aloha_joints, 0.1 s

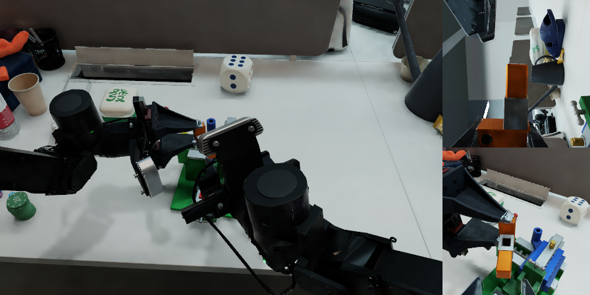R joints 57 74 44 16 28 0, 296 -11 232, 85 46 -25, 49 -86 10, 32. L joints -17 102 51 56 65 92, 365 35 220, 15 -99 4, 9 -3 -100, 36. Camera -32 -36 616, 68 5 -73, 7 -100 0
[-0.291, 1.779, 0.890, 0.986, 1.129, 1.614, 0.41, 0.997, 1.289, 0.760, 0.278, 0.490, 0.005, 0.36]

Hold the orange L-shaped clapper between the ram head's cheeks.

[-0.293, 1.770, 0.901, 1.018, 1.122, 1.609, 0.00, 0.997, 1.289, 0.760, 0.278, 0.490, 0.005, 0.35]
